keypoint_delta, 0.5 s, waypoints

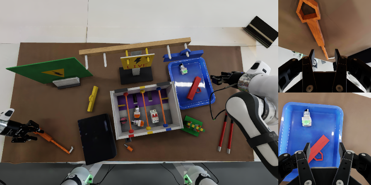R 438 658 191, -12 90 42, 96 0 28, 59. L -572 785 -140, 48 79 -39, 68 -5 73, 50. Camera 866, 2 99 15, 100 -2 0

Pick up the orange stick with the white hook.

R500500500496500499504500501 L495525469499502515523494507
